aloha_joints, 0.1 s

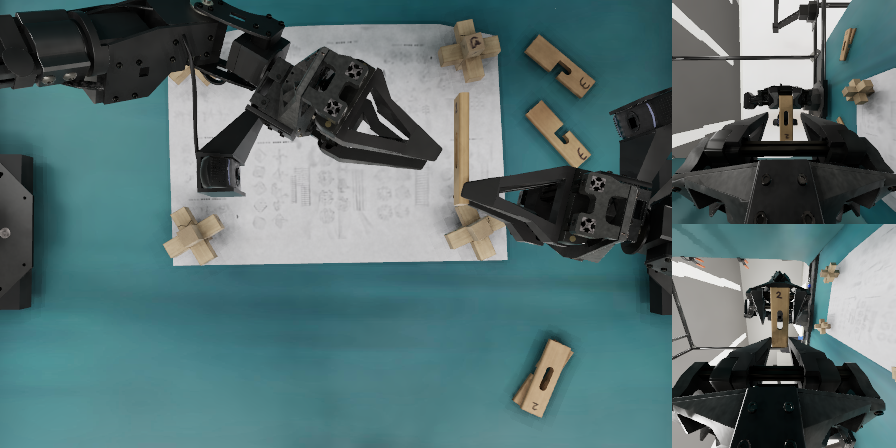R joints 4 -17 69 25 -54 75, 36 -110 230, 25 97 -1, 0 -1 -100, 27. L joints 26 19 20 -113 65 -135, 68 -59 233, -50 -87 0, 0 0 -100, 55. Camera -4 6 698, 2 0 -100, 1 -100 0
[0.451, 0.335, 0.355, -1.974, 1.127, -2.364, 0.87, 0.077, -0.296, 1.201, 0.434, -0.946, 1.308, 0.42]

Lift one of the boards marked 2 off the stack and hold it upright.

[0.451, 0.335, 0.355, -1.974, 1.127, -2.364, 0.89, 0.051, -0.269, 1.181, 0.383, -0.960, 1.340, 0.00]
